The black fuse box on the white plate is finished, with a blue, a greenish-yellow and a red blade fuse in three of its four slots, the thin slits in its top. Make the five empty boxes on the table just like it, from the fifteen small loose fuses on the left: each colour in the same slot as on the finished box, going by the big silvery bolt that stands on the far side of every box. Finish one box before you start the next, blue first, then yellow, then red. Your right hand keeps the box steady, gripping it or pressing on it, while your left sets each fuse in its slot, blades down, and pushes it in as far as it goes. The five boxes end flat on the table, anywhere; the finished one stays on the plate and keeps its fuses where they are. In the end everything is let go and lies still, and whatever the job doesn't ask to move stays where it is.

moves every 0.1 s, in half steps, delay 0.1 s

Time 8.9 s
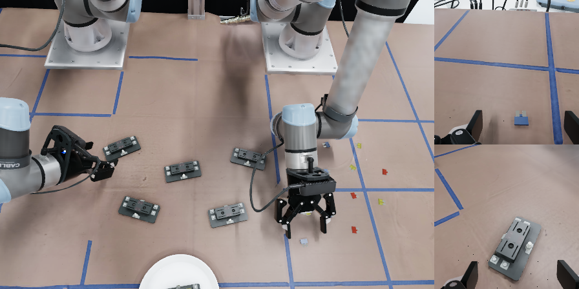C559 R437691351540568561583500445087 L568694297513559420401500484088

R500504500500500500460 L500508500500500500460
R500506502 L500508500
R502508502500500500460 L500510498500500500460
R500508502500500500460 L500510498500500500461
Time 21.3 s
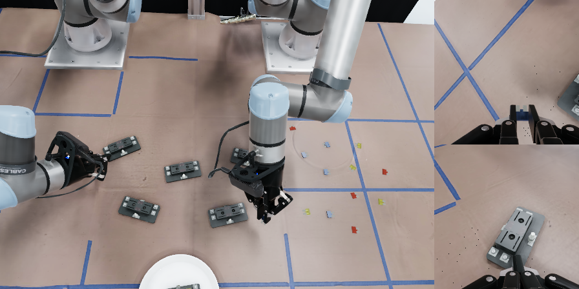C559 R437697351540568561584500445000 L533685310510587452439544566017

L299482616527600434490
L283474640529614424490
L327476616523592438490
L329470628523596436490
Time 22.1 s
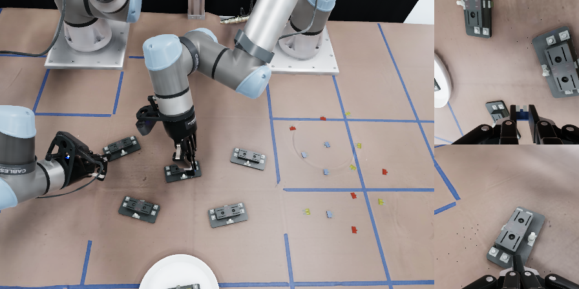C559 R437697351540568561584500445000 L491679339521588457530536588017

L407470599510564458490
L441478565506542472490
L466486538504524484490
L482492520502512492490
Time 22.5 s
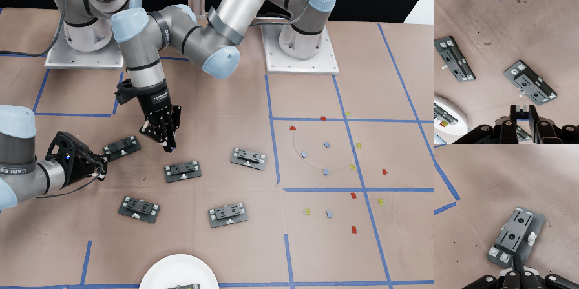C559 R437697351540568561584500445000 L480676350524586455556526579017

L492496510502506496490
L496496504
L498498502
hold
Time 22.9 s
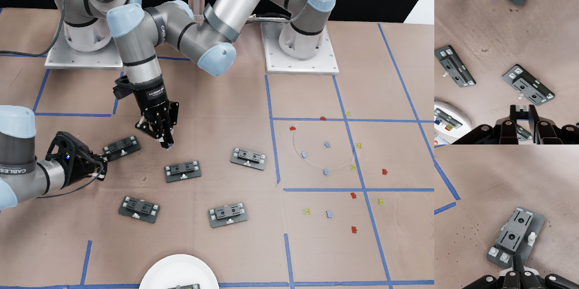C559 R437697351540568561584500445000 L479676351524586455559524577017

hold
L476504502500506496490
L416520501504524484490
L342542511506546468490
L278570526510564454490
L308562526508556460490
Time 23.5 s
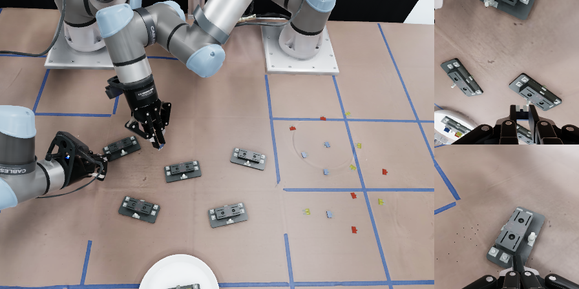C559 R437697351540568561584500445000 L468678351526585453569518570017

L300570542508558458490
L336562544506548466490
L382548535504534474490
L424534525502522484490
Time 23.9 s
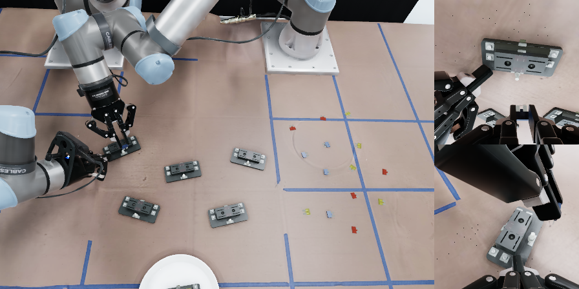C559 R437697351540568561584500445000 L445685356528582450585504553017

L458520516500512490490
L480512508500506494490
L490508504
L496506502
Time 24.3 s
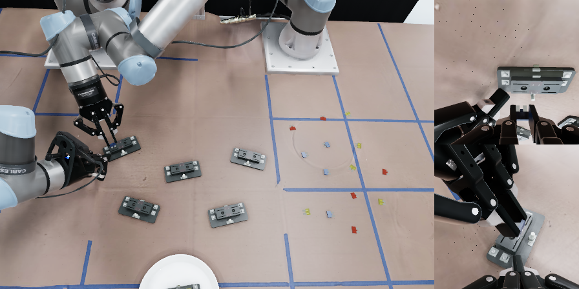C559 R437697351540568561584500445000 L440687357528581448587500549017

L498506502
L500506502
L500506502
L500504502
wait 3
L500506502
L500508504
L498510504
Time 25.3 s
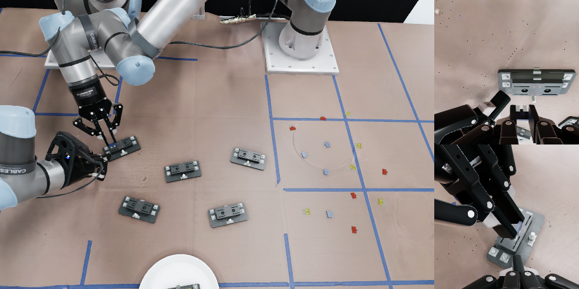C559 R437697351540568561584500445000 L440688358529581448588500548017

L498512504
L498512504
L500512502
L500512502
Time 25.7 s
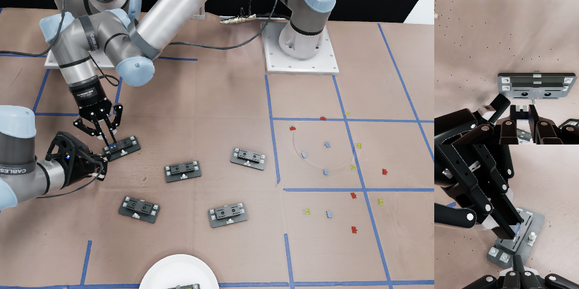C559 R437697351540568561584500445000 L439689358529581448588500548017

L500512500
L502512500
L502512500
L502510500
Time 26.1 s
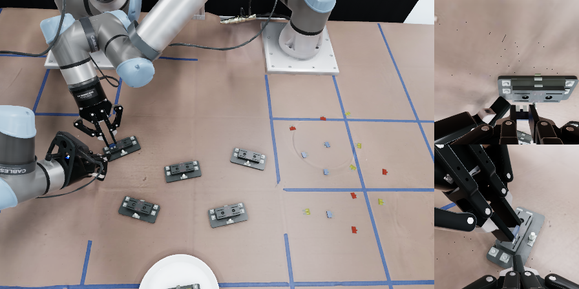C559 R437697351540568561584500445000 L439690358529581448588500548017

L502510500
L502508500
L502508500
L502508500
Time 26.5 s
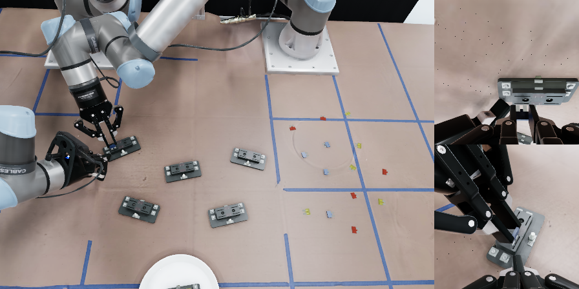C559 R437697351540568561584500445000 L439691358529581448588500548017

L502506500
L502506500
L502506500
L502504500
L502504500
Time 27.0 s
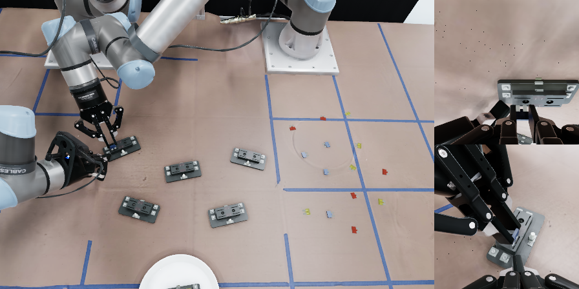C559 R437697351540568561584500445000 L439691358529581448588500548017

hold
L500502500
L500502500
L500504500
hold
L500504500
L502504500
L502506502
L502506502
L502506502
L502506502
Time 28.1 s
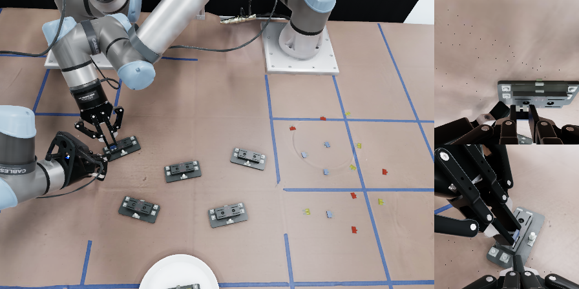C559 R437697351540568561584500445000 L439692358529581448588500548017

L502506502
L502506502
L502506502
L502506502
L502506502
L502506502
L502506502
L502504502
L502504502
L502504502
L502506502
L502506502
L502506502
L502498502
L502490502
L502482500
L502476500
L500476498
L498478496
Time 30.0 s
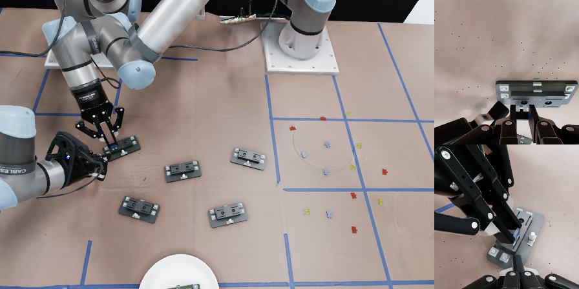C559 R437697351540568561584500445000 L440691358529581449588499548017

L498482496
L498486498
L498488498
L498490498
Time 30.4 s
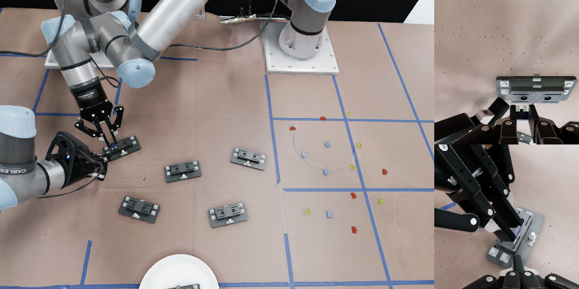C559 R437697351540568561584500445000 L440690358529581449588499548017

L498490498
L498490498
L498490498
L498490498
L498492498
L498494500
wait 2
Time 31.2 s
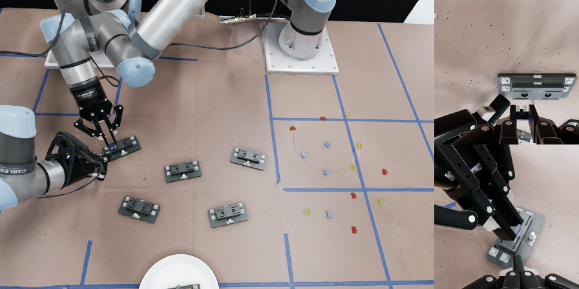C559 R437697351540568561584500445000 L439689358529581448588500548017

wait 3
L500502502500502500490
L498504504
L498506504
L500508504
L500510504
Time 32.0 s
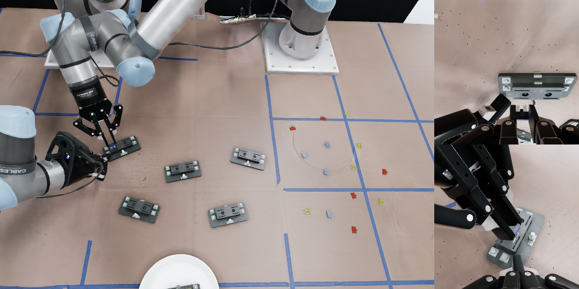C559 R437697351540568561584500445000 L439689358528581448588500548017

L500512502
L502512502
L502512502
L502514502
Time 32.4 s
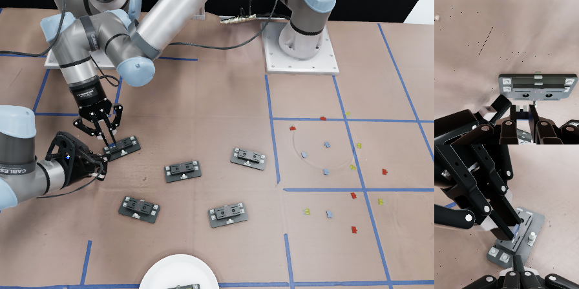C559 R437697351540568561584500445000 L439689358528581448588500548017

L502514502
L502514502
L502514502
L502514502
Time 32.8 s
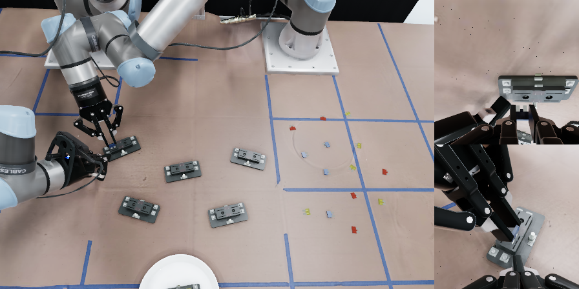C559 R437697351540568561584500445000 L439690358528581448588500548017

L502514502
L502512502
L502512502
L502512502
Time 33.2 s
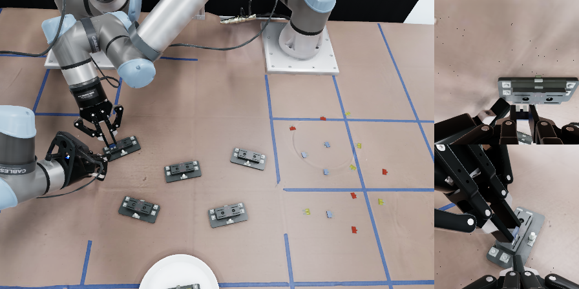C559 R437697351540568561584500445000 L439691358528581448588500548017

L502510502
L502510502
L502510502
L502510502
L500508500
L500506500
hold
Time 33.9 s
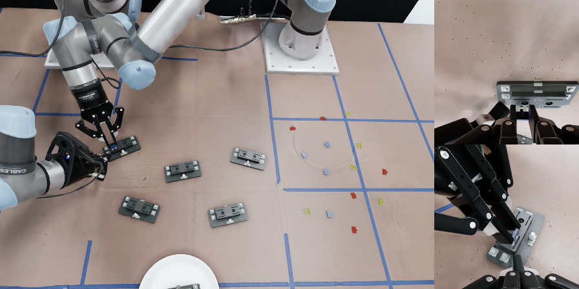C559 R437697351540568561584500445000 L439692358528581448588500548017

hold
L500504500
L500504500
L500506500
L500506500
L500506500
L502504500
L502504502
L502504502
L502504502
L502504502
L502504502
L502504502
L502504502
L502504502
L502504502
L502504502
L502504502
L502504502
L502496502
L502488502
L502482500
L502474498
L502476496
